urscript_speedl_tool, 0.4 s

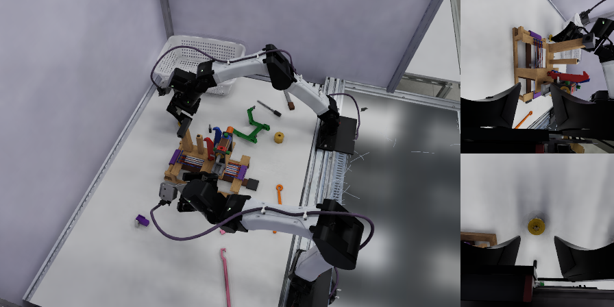R -180 1021 884, -49 86 13, 25 0 97, 70. L -95 892 514, -46 48 74, 20 -76 62, 60. Camera 1074, -1 82 57, 100 1 0

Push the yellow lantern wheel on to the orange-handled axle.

speedl(in_tool([0.002, -0.004, 0.047, 0.00, 0.00, 0.02]), a=5) # right
rq_move(41) # right
speedl(in_tool([-0.001, -0.001, 0.000, 0.00, 0.00, 0.00]), a=5) # left
rq_move(73) # left
